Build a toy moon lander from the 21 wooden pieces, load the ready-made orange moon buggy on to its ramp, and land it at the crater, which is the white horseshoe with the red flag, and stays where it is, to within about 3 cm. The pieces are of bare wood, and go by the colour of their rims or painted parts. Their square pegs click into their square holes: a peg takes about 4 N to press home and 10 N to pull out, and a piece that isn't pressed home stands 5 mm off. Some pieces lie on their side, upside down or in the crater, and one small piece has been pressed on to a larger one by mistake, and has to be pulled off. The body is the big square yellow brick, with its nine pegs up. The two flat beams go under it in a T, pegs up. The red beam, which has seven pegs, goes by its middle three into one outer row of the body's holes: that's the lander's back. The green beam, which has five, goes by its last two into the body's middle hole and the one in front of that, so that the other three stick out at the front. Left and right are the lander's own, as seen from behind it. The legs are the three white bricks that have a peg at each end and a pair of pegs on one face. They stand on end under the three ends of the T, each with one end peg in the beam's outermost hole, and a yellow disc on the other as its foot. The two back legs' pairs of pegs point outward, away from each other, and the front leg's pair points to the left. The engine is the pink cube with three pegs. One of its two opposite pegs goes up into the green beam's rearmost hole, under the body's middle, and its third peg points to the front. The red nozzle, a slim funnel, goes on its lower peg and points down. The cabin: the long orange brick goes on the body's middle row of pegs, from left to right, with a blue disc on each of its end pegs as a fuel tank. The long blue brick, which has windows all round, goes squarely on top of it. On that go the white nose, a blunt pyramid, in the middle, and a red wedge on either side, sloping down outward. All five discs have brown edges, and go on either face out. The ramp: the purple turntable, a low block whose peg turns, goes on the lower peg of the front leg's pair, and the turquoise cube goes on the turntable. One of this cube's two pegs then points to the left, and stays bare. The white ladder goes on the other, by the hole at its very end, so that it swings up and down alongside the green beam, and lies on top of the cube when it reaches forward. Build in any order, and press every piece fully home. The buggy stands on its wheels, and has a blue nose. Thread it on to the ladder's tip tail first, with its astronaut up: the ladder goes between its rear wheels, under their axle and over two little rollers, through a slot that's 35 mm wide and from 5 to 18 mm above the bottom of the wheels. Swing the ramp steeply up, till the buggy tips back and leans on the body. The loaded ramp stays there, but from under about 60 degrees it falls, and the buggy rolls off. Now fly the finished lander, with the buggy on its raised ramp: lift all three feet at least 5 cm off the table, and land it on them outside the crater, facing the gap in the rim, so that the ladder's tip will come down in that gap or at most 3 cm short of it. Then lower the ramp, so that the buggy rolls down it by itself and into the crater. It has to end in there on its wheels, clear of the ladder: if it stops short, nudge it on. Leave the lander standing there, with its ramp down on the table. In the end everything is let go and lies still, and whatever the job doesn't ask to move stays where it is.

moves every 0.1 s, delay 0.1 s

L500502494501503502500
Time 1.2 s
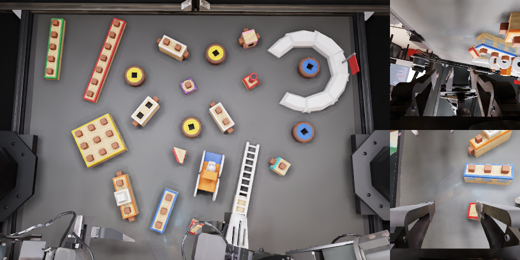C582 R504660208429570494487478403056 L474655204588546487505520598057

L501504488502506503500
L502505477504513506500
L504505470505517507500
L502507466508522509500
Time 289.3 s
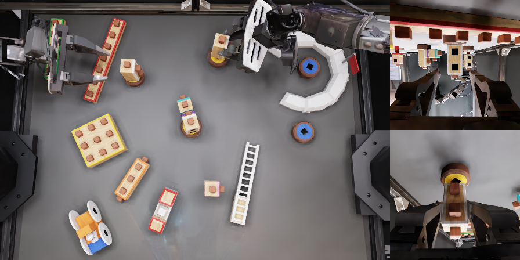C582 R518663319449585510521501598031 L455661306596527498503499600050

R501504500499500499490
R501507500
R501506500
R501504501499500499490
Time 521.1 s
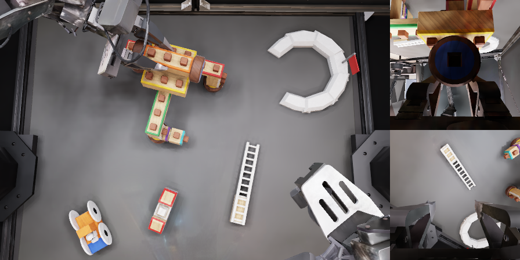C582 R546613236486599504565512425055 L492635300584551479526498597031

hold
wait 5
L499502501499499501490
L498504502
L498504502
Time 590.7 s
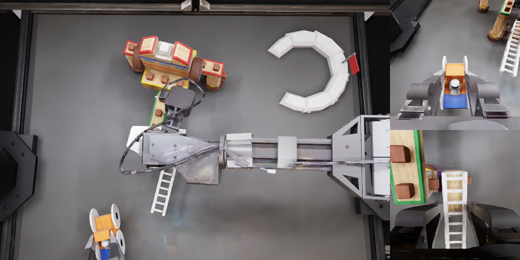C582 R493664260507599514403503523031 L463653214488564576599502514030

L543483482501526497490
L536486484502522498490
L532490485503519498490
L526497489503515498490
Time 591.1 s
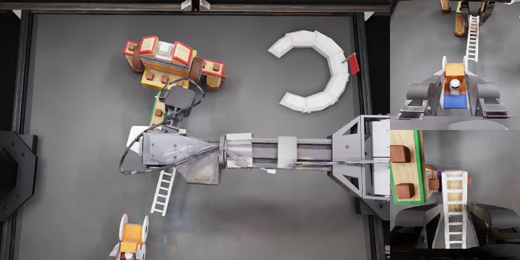C582 R493664260507599514403503523031 L477648211511563577599501485030

L521503492503512499490
L514507496502508499490
L509509499501505499490
L505509501501503500490
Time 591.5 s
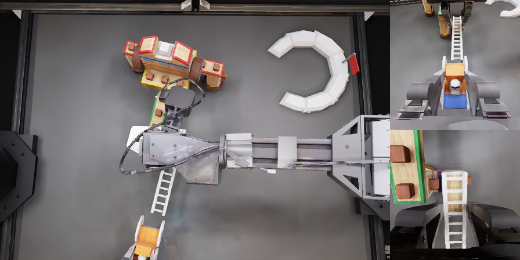C582 R493664260507599514403503523031 L482649210518562576597500478030

L503509502
L502506502
L501503501
L501502502
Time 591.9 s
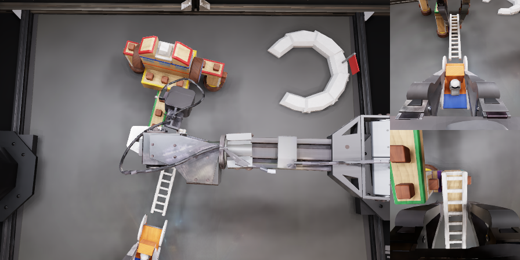C582 R493664260507599514403503523031 L482651210519562576597500476030

L501502501
L501501501
hold
hold
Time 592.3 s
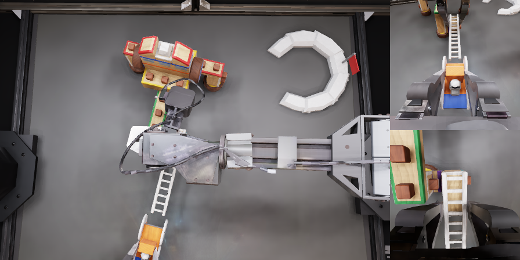C582 R493664260507599514403503523031 L482652210519561577597501476030

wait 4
L501501504499500499490
L502501507
L502501509498500499490
L501498509
L501496508
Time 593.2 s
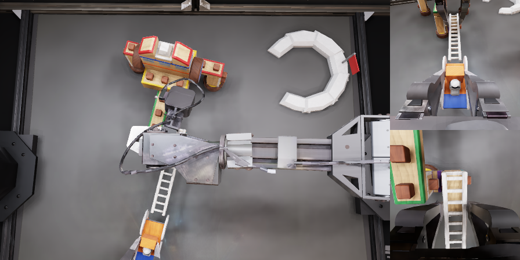C582 R493664260507599514403503523031 L483654213518562577597501476030

L502494507
L502494506
L501494504
L500493501
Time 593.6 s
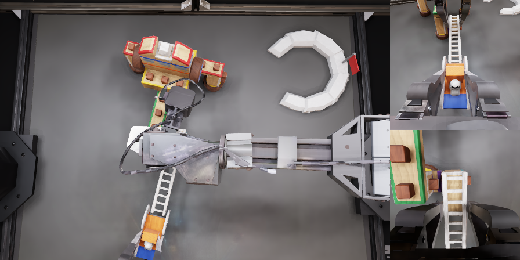C582 R493664260507599514403503523031 L483654215518562577597501476030

L500494500
L500494499
L500494499
L500494499
L499496499
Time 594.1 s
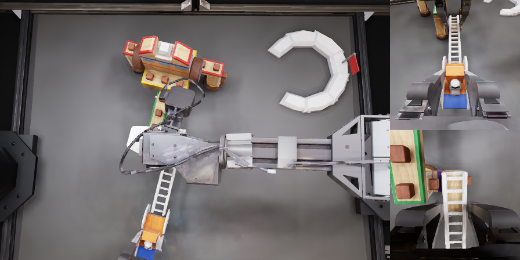C582 R493664260507599514403503523031 L483653215519562576597500476030

L499498499
hold
hold
hold
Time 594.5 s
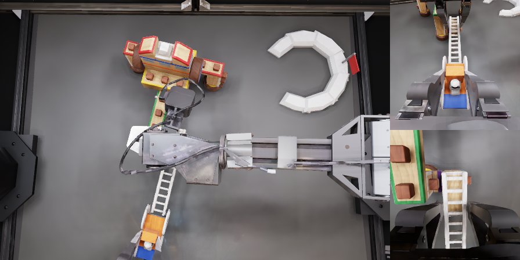C582 R493664260507599514403503523031 L483652216519562576597499476030

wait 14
L500498501498500500490
L500496501497500501490
L500496501
L500498501
L501500502
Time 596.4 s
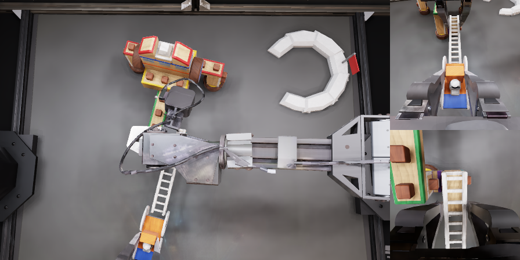C582 R493664260507599514403503523031 L483651215519564574597499476030

L501500503
L501500502
L501500503
L501500502
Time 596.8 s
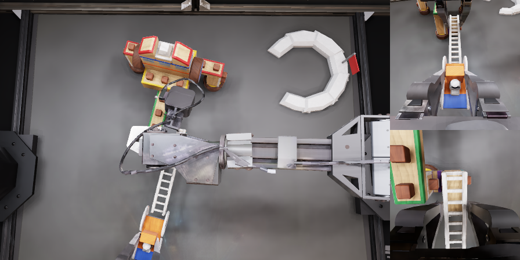C582 R493664260507599514403503523031 L483651215519565574597499476030

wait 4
L501499501
L502499502500501499490
L502499505
L502499506
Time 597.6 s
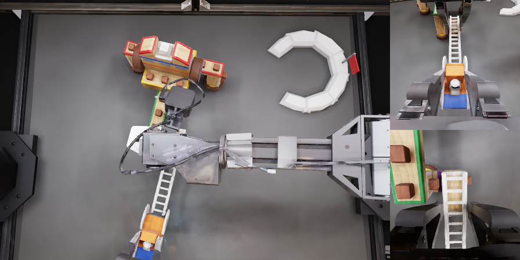C582 R493664260507599514403503523031 L483651216519565574597499476030

L502500508
L502501509
L502501508
L502500509
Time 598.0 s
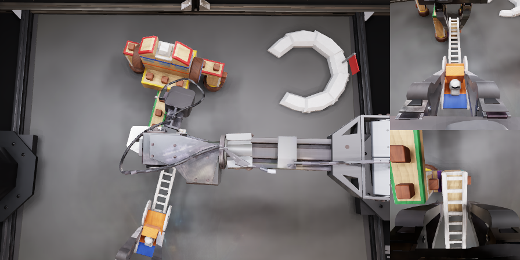C582 R493664260507599514403503523031 L484651219519565574597498476030

L501501506
L502500506
L501501507
L501501506
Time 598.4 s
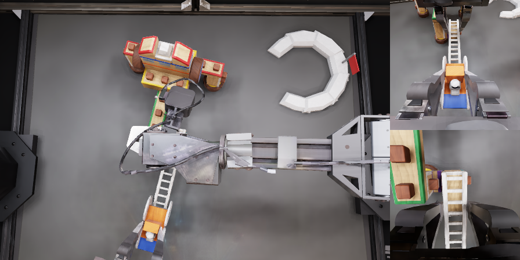C582 R493664260507599514403503523031 L484651221519565574597498476030

L500502503
L500501502
hold
hold
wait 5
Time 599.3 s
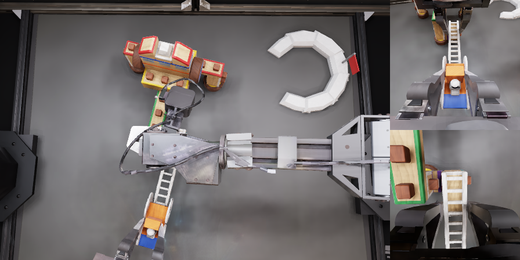C582 R493664260507599514403503523031 L485651222520565574597498476030

R500500499500500500514
R500499500500500500509
R500500500500500500507
hold
hold
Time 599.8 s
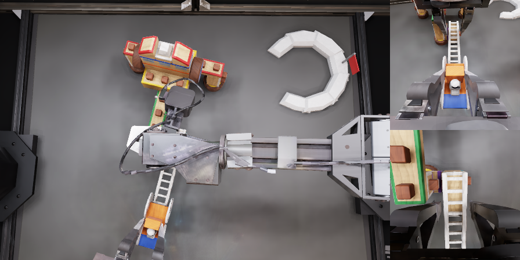C582 R493664260507599514403503523039 L485651222520565574597499475030

hold
R500493499
R498485498
R500471496499498501500 L501501505499500501490
R502459494499495502500 L502500509
R511443492498487503500 L504500519498499500490
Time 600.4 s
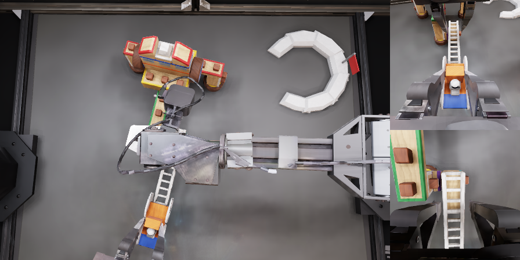C582 R494659260508599514402505521039 L485651223520565573597499475030

R519431490497480505500 L506499527
R531430487497474505500 L509498535
R540436487497471505500 L511497541
R547443487497469505500 L510491539492500502490
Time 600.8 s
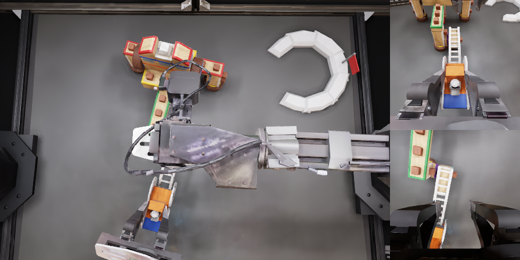C582 R503637258500599511400501492039 L487651234519566573597499476030

R551450487498468505500 L508485534485500504490
R554455487499467506500 L507482530480499504490
R557460488499467506500 L507483528479499504490
R560468487500466506500 L508485527478499503490
